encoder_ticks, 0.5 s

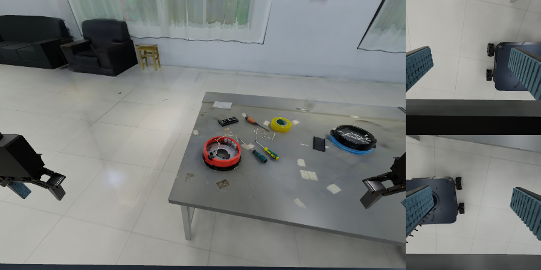R joints 30 3 -114 105 117 34, 324 -438 395, -1 0 -100, -6 -100 0, 84. L joints -24 8 -111 79 -112 150, 365 433 353, -1 3 -100, -2 -100 -3, 84. Torso joints 162. Base. Camera 103 -1 793, 77 0 -64, 1 -100 1
2388,2077,746,3239,3377,2435,84,1778,2143,788,2951,775,3759,84,162,0,0,2048

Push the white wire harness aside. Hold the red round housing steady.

2388,2077,746,3239,3377,2435,84,1778,2143,788,2951,775,3759,84,162,22,-14,2072
